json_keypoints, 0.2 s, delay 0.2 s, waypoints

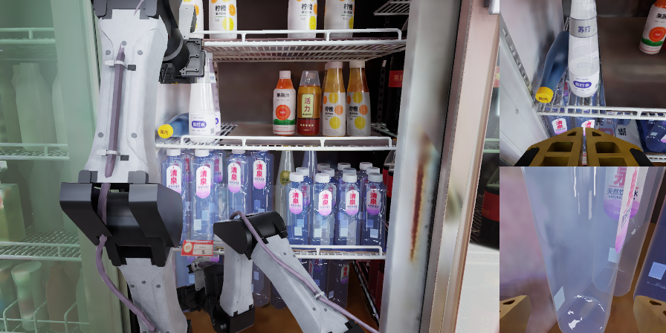R 440 211 96, 79 58 -18, 59 -81 0, 71. L 206 151 668, 94 4 -34, 4 -100 0, 0. Camera -432 -16 651, 97 7 -22, 8 -100 0
{"right": {"points": [345.2, 141.4, 117.6, 413.5, 247.8, 96.1, 467.1, 174.9, 96.3]}, "left": {"points": [92.6, 147.1, 708.3, 205.9, 141.5, 668.0, 205.2, 161.4, 668.0]}}

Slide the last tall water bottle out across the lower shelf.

{"right": {"points": [367.8, 152.9, 115.8, 436.1, 259.1, 94.3, 489.4, 187.1, 94.6]}, "left": {"points": [92.8, 147.9, 707.1, 206.3, 141.7, 667.5, 205.7, 161.7, 667.6]}}
